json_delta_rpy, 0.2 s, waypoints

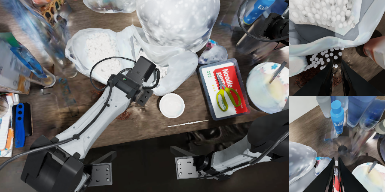R 463 -452 192, 55 -15 -82, -41 -91 -11, 10. L 304 -9 61, 17 -17 -97, -66 -75 2, 22. Camera 148 -8 762, 19 -2 -98, -7 -100 1

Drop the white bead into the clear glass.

{"right": {"position": {"x": 16.6, "y": -19.3, "z": 10.0}, "rotation": {"roll": -6.0, "pitch": -1.4, "yaw": -2.2}, "grip": 0.09}, "left": {"position": {"x": -6.6, "y": 9.2, "z": -16.4}, "rotation": {"roll": 2.4, "pitch": 1.4, "yaw": 1.2}}}
